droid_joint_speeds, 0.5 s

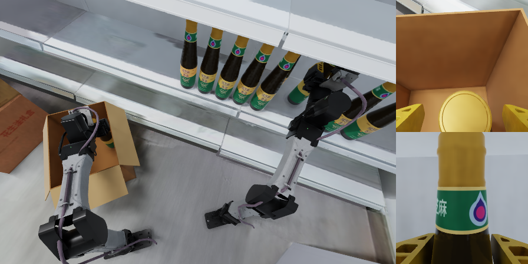R joints -45 97 109 8 -10 4, 378 -565 585, 78 -52 34, -55 -83 -1, 45. L joints 8 100 85 -22 0 0, 505 300 243, 79 11 -60, 14 -99 0, 65. Camera 65 -6 905, 43 -20 -88, -23 -97 11

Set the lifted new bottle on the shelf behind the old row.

[-0.01, -0.02, 0.01, 0.00, 0.00, 0.00, 0.37, 0.00, 0.00, 0.00, -0.01, -0.01, 0.00, 0.73]
